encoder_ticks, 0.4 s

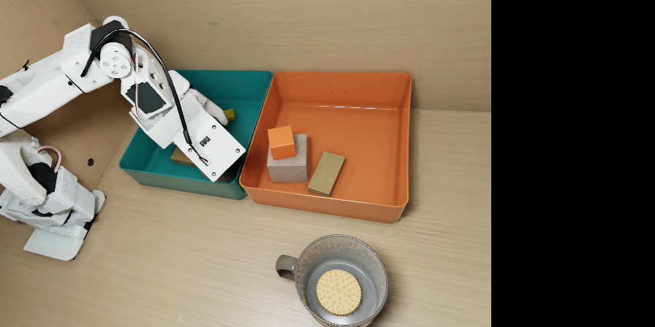R joints -29 10 -15 86 26, 207 119 94, 14 4 -99, -60 -79 -12, 40. Camera 403 -91 402, -34 47 -82, 93 26 -24
1715,2161,1881,3032,2342,40

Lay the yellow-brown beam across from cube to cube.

1577,2143,1889,3022,2558,36
